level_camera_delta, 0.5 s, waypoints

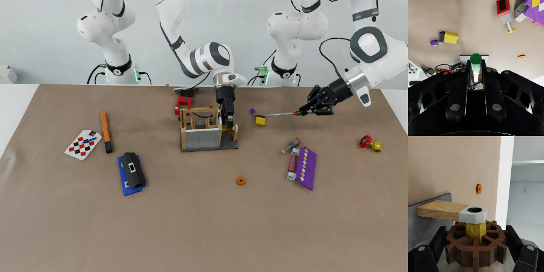R 117 783 624, 8 38 -92, 3 -93 -38, 76. L 388 709 658, -70 71 -7, 10 0 -99, 17. Camera 853, 2 80 60, 100 -3 0

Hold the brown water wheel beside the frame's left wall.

R500500500500500500459 L443560495500501504483
